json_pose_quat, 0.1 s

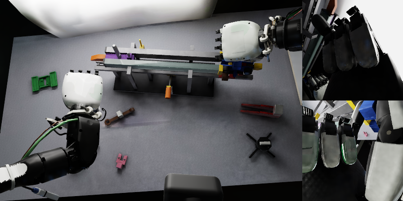R 483 -122 168, -38 -1 -93, -7 -100 4, 20, tips 48 96 68, 50 51 73, 23 76 8, 36 74 -7, 49 74 -22. L 344 275 179, 31 -21 -93, 95 11 29, 30, tips 27 -107 64, 26 -52 67, 13 -81 2, 28 -79 -10, 44 -78 -23. Camera 142 22 852, 28 12 -95, 7 -99 -11
{"right": {"position": [0.483, -0.122, 0.168], "rotation": [0.012, 0.981, -0.038, -0.191], "gripper": 0.020, "thumb": [0.048, 0.096, 0.068], "index": [0.050, 0.051, 0.073], "middle": [0.023, 0.076, 0.008], "ring": [0.036, 0.074, -0.007], "little": [0.049, 0.074, -0.022]}, "left": {"position": [0.344, 0.275, 0.179], "rotation": [0.189, 0.665, 0.722, 0.026], "gripper": 0.030, "thumb": [0.027, -0.107, 0.064], "index": [0.026, -0.052, 0.067], "middle": [0.013, -0.081, 0.002], "ring": [0.028, -0.079, -0.010], "little": [0.044, -0.078, -0.023]}}

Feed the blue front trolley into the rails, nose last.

{"right": {"position": [0.482, -0.136, 0.168], "rotation": [0.010, 0.980, -0.046, -0.192], "gripper": 0.000, "index": [0.050, 0.050, 0.073]}, "left": {"rotation": [0.189, 0.664, 0.723, 0.026], "gripper": 0.035, "thumb": [0.027, -0.106, 0.064], "index": [0.026, -0.052, 0.066]}}
